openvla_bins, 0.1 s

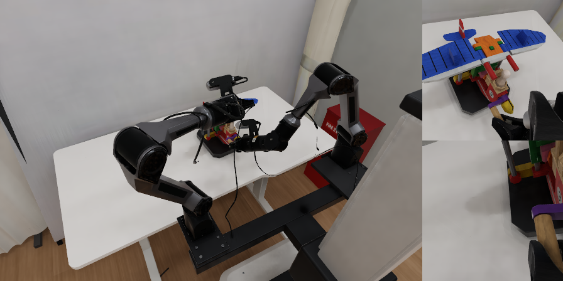R 91 19 1031, -57 7 82, 81 -8 57, 14. L 66 -115 852, 10 -16 98, 97 -18 -13, 15. Camera 840, 0 -73 -68

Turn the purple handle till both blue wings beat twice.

129 132 133 128 128 128 28 128 128 128 128 128 128 39
